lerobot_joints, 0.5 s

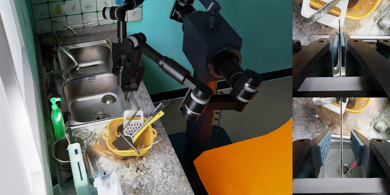R joints 17 76 -64 114 76 -46, 469 6 213, 13 43 -89, 98 8 18, 31. L joints -22 79 -65 79 -94 30, 466 98 188, 19 -5 -98, 98 8 18, 4. Camera 767 1508 1439, -20 -73 -66, -96 27 0
{"right_j1.pos": 17.0, "right_j2.pos": 75.7, "right_j3.pos": -64.5, "right_j4.pos": 113.6, "right_j5.pos": 76.2, "right_j6.pos": -46.0, "right_grip.pos": 37, "left_j1.pos": -22.0, "left_j2.pos": 78.8, "left_j3.pos": -65.3, "left_j4.pos": 79.1, "left_j5.pos": -94.2, "left_j6.pos": 30.4, "left_grip.pos": 4}

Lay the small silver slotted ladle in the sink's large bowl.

{"right_j1.pos": 13.2, "right_j2.pos": 77.5, "right_j3.pos": -63.3, "right_j4.pos": 111.2, "right_j5.pos": 73.5, "right_j6.pos": -46.3, "right_grip.pos": 0, "left_j1.pos": -22.1, "left_j2.pos": 78.5, "left_j3.pos": -65.6, "left_j4.pos": 79.1, "left_j5.pos": -94.2, "left_j6.pos": 29.9, "left_grip.pos": 0}
